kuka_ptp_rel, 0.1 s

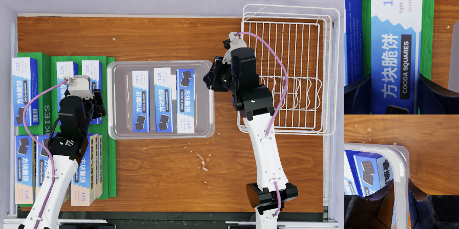R joints 14 149 148 -56 -17 22, 560 -110 109, 44 39 -81, 3 -91 -42, 17. L joints -6 112 74 -9 -6 -4, 489 275 65, 69 2 -72, 3 -100 -1, 54. Camera 452 8 971, -2 0 -100, 2 -100 0

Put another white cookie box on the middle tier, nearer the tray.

R: GRIP(0.0)
L: PTP_REL {A1 0.07, A2 -0.11, A3 -0.02, A4 0.06, A5 0.05, A6 0.05}
L: GRIP(67.2)
